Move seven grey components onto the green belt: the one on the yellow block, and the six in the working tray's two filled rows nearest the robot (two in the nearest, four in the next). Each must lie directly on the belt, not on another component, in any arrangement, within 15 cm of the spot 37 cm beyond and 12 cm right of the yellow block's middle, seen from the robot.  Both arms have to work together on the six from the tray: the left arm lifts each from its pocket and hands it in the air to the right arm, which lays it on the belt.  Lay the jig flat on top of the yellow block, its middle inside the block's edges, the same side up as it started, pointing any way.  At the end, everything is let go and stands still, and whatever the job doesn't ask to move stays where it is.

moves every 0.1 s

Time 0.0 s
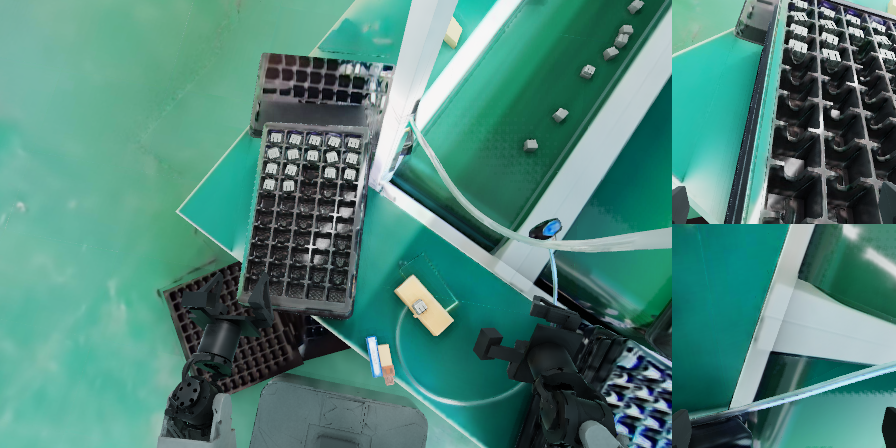C578 R579691246513582555519443580089e619660120 L456695266518541590595470495089e451678109

R499500500e500500500
R497501501500500501500e501500501 L500502499
R492501503501498502500e502499503 L500502499
R487502504501497503500e502499505 L500502499
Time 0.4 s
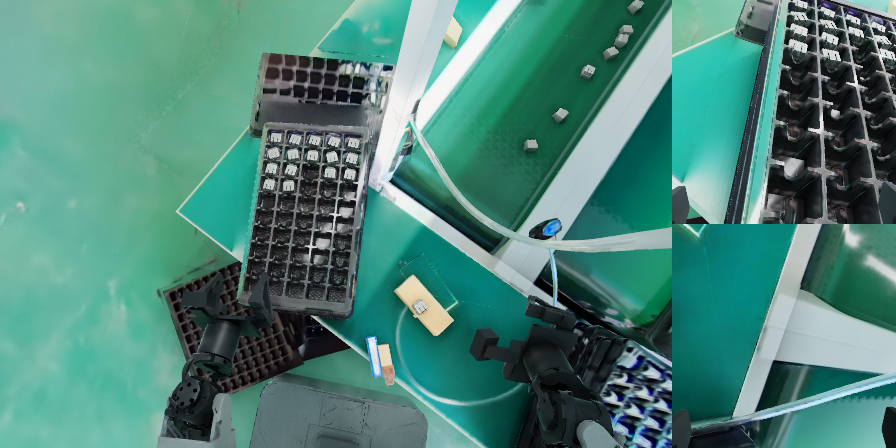C578 R576692246510583556519444580089e619660120 L456695266518541590595470495089e451678109

R484501505501497504500e503498508
R482500507501496505500e504498510
R479500508501495506500e505497511
R476500508502495506500e506496513
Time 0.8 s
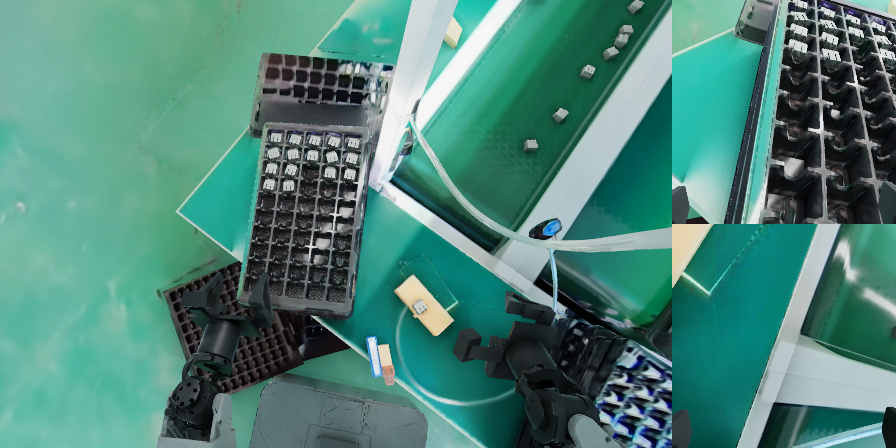C578 R566691248498582557518444581089e620660124 L456695266518541590595470495089e451678109

R474500508502495507500e507495514
R472500507501494508500e507495515
R472498507501494509500e507494516
R471498506501495509500e508493516
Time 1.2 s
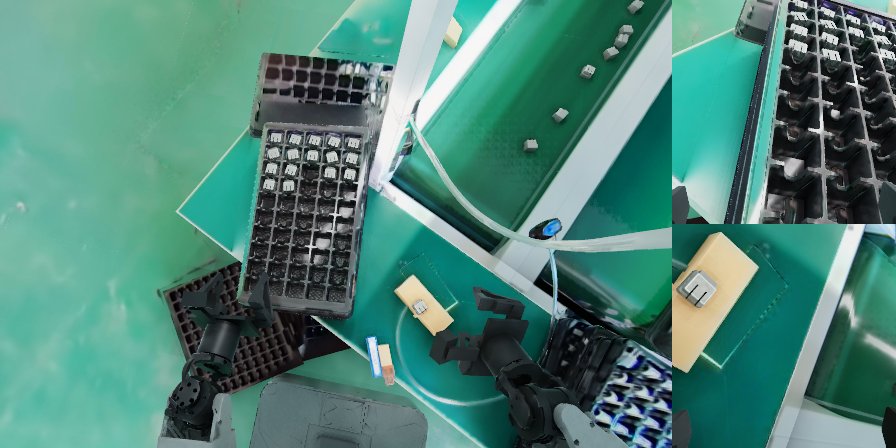C578 R552691250482580557518445582089e623658129 L456695266518541590595470495089e451678109

R471498505501496509500e508492517
R471498504500496510500e509492517
R473498504500496511500e509490517
R475498503500497510500e510489518
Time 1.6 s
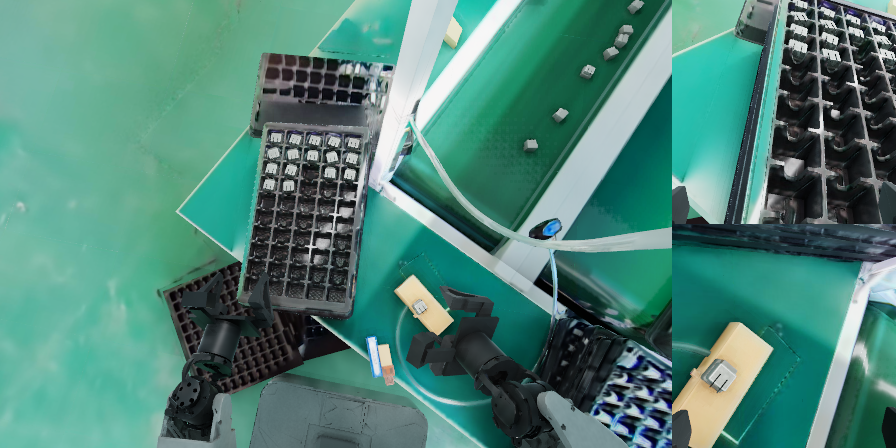C578 R538691250465575555521449583089e626655136 L456695266518541590595470495089e451678109

R478499501499499510500e510488518
R479498501498500510500e510488517
R482499502497501510500e510487517
R485500502497502510500e510486517
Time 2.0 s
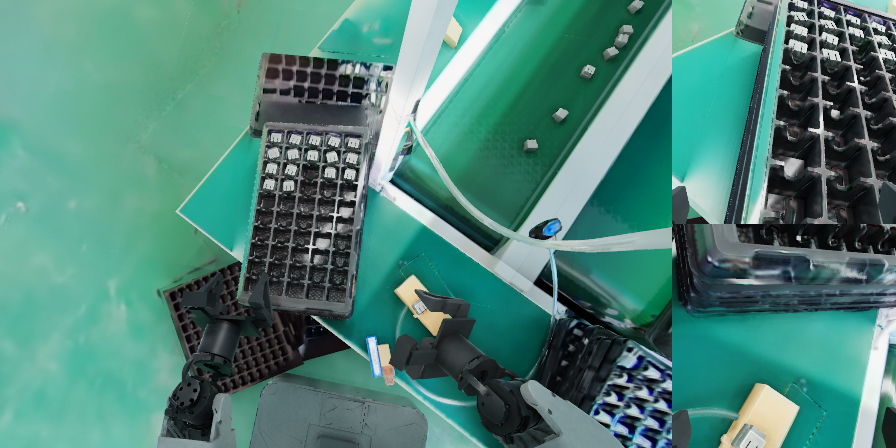C578 R527690248452571552529457586089e629651142 L456695266518541590595470495089e451678109

R489501501497503509500e510485515
R494502501496504508500e510485514
R497503501495506507500e510484514
R500504502495507507500e510484514
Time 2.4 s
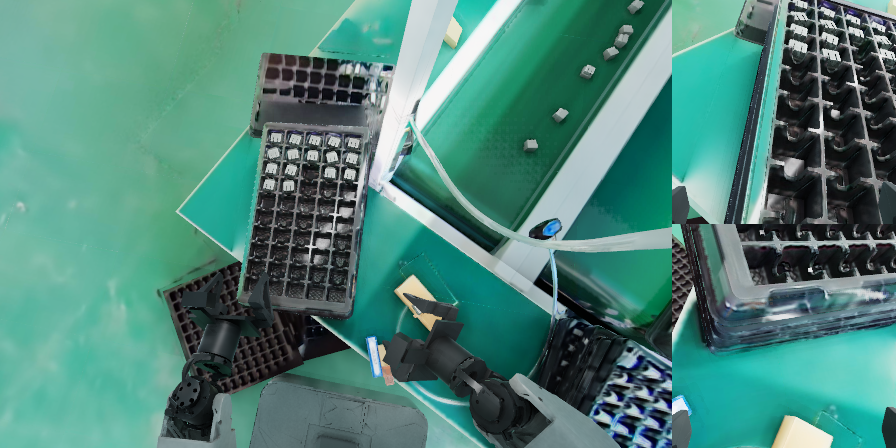C578 R522692247445567550539468586089e633645148 L456695266518541590595470495089e451678109

R503506502494508506500e510484513
R508508503494509505500e509484511
R511509503494509504500e509484510
R513510503493510503500e509483510
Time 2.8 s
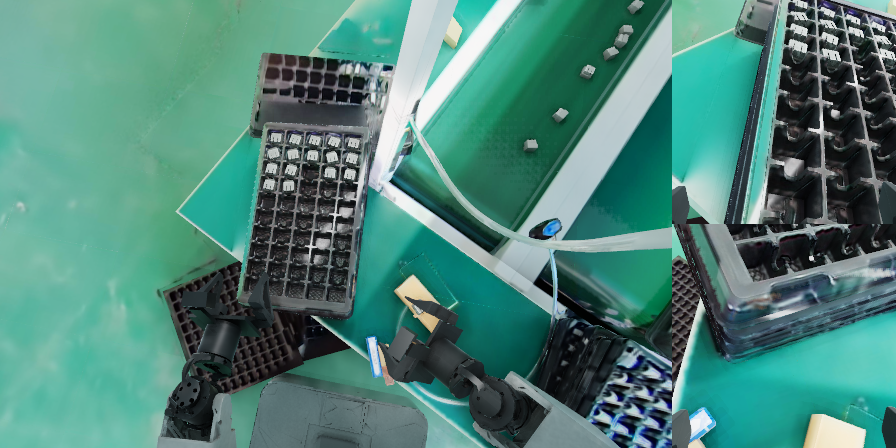C578 R522695246445567549552481583089e636639152 L456695266518541590595470495089e451678109

R516511503493511502500e508483509
R518510503494511501500e508484508
R520511503494511500500e508485506
R521513501493511500500e507485505
